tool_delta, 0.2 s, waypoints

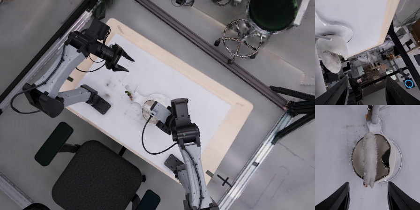R 16 803 31, -42 88 24, 55 4 83, 51. L -132 786 264, 75 62 -24, 55 -37 75, 50. Camera 1008, 0 99 10, 100 0 0

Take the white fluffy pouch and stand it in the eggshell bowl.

done
